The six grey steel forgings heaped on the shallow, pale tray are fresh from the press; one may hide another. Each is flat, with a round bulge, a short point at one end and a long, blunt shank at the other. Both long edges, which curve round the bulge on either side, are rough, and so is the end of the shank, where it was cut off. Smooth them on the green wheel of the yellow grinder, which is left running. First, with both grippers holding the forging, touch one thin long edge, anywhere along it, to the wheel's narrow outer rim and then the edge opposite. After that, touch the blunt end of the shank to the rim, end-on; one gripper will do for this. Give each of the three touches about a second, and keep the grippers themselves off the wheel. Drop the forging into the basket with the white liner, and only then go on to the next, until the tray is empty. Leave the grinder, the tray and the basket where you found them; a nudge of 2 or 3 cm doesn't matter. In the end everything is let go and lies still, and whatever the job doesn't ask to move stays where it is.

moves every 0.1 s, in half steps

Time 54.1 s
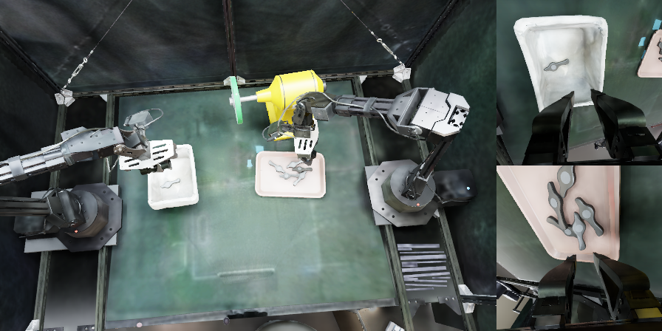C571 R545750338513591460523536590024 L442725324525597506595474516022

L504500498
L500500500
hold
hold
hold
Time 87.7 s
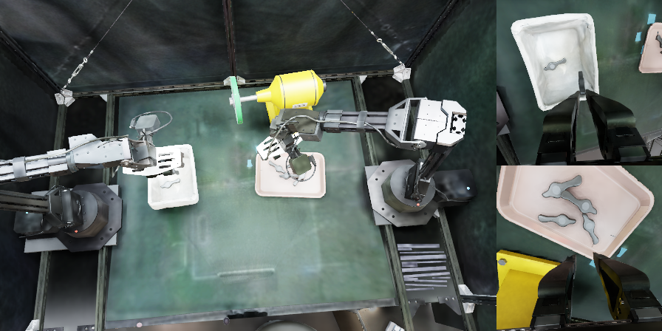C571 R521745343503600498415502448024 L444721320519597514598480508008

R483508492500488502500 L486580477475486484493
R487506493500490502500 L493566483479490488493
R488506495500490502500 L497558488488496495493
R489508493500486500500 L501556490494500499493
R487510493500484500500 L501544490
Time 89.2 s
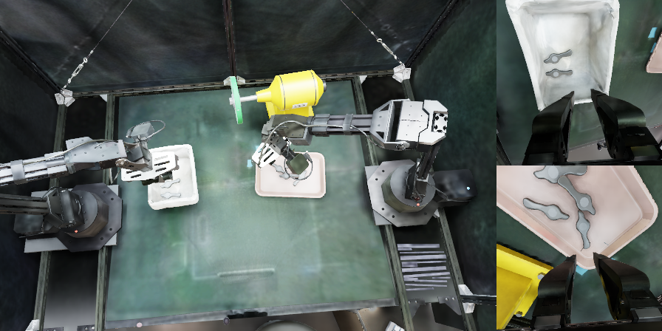C571 R516751342503600498429501429024 L442730318524597505596476516022

R495502493500494502500 L510478499
R495500493500494502500 L510478499
R497502494 L510478499
R497500494500496500500 L508480499
R497500494 L508486499
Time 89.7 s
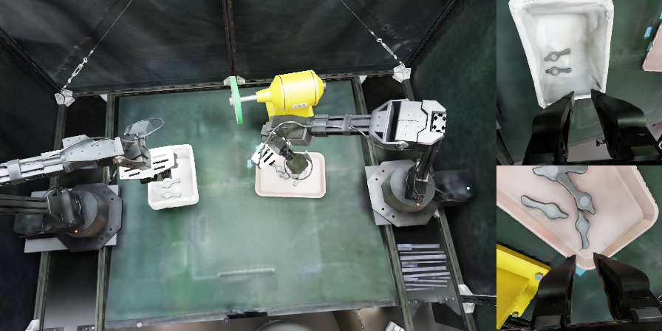C571 R515752342502600499431501428024 L442727318524597505596476516022

R497498494 L510492499
R499498494 L510494499
R498496496 L510494499
R497496494 L508496499
R498496496 L506498499
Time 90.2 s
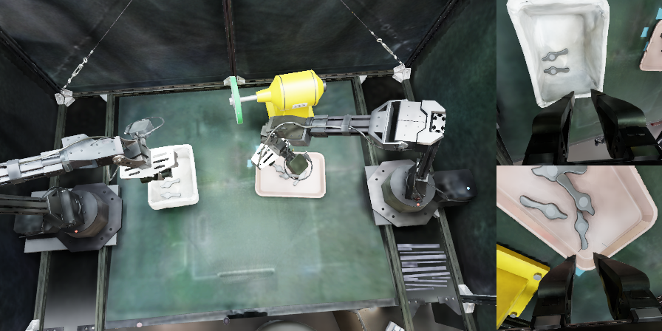C571 R515752341502600499432501427024 L442725318525597505595475516022

hold
hold
hold
hold
hold
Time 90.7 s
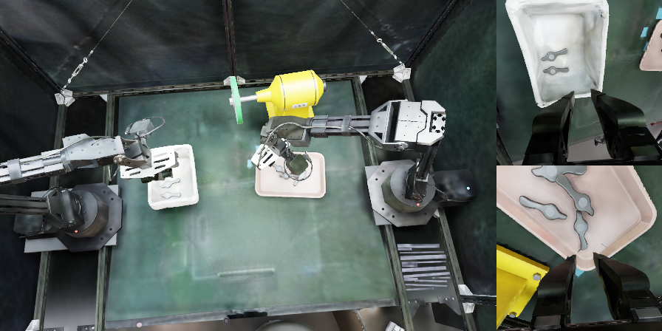C571 R515752341503600498432501427024 L443726318525597505595475516022

hold
hold
hold
hold
hold
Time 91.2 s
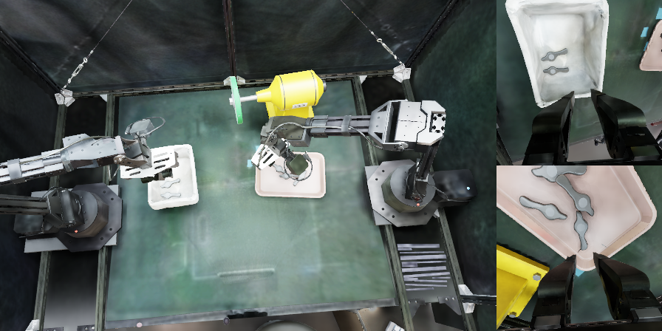C571 R515752341503600498432501427024 L443726318525597505595475516022

hold
hold
hold
hold
hold
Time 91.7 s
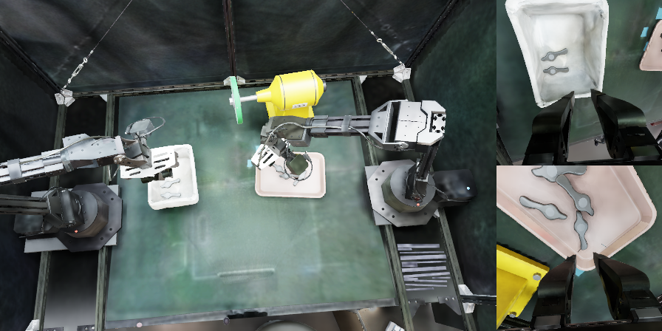C571 R515752341503600499432501427024 L443726318525597505595475516022

hold
hold
hold
hold
hold
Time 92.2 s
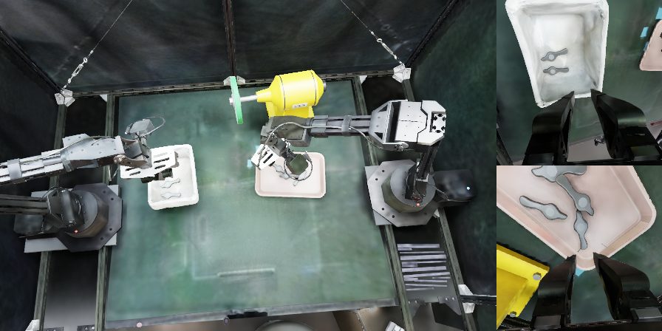C571 R515752341502600499432501427024 L443726318525597505595475516022

hold
hold
hold
hold
hold
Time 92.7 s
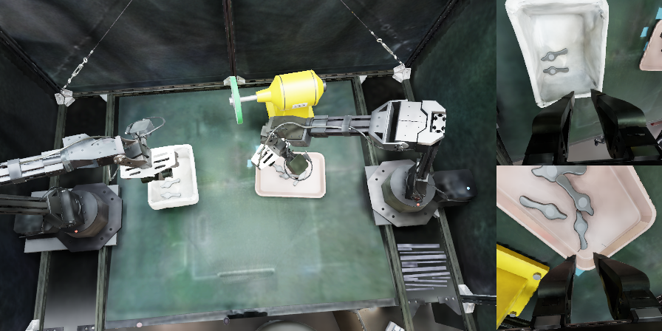C571 R515752341502600499432501427024 L443726318525597505595475516022

hold
hold
hold
hold
hold
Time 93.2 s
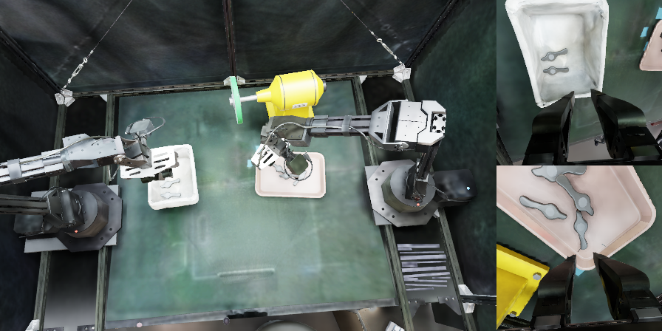C571 R515752341502600499432501427024 L443726318525597505595475516022

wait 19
R500508500 L502486500500500496500
R500512498 L504474502503500492500
R500518498 L509468507503500484500
R504524496 L515468513504498476500
R507530495 L524468522505498472500
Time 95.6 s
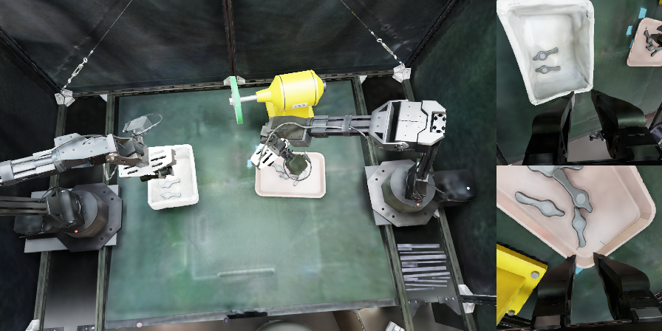C571 R514752341500600499432500427024 L445721318532594506593467514022

R509534495 L526472528505496470500
R509536493 L527480533503496472500
R509536493 L529482533503496472500
R509534493 L533486535503496472500
R511536495 L533488535503496472500
